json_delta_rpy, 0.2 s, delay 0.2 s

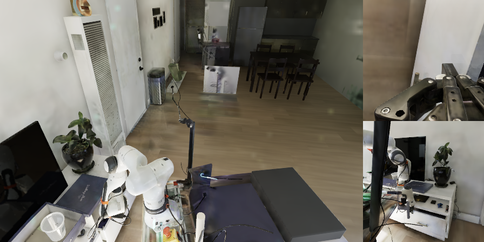R 348 -313 255, 22 -6 -97, 97 -13 22, 0. Camera -61 712 1743, -11 -85 -52, -99 13 0

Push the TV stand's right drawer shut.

{"arm": {"position": {"x": 10.1, "y": -3.1, "z": 0.0}, "rotation": {"roll": -0.2, "pitch": -1.0, "yaw": 0.0}}}
